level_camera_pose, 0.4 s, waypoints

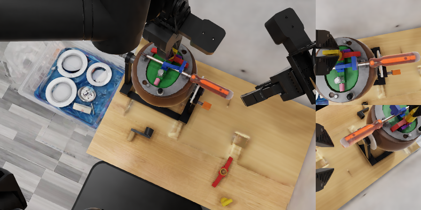R 232 647 175, -25 97 4, 84 19 51, 43. L 32 629 288, 12 98 14, -56 18 -81, 12. Camera 884, 0 97 23, 100 0 0
R558662294475597504584519551043 L508657322512598514444518419012

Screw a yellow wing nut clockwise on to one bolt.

R558662294475597504584519551044 L508657321511599513403514481010
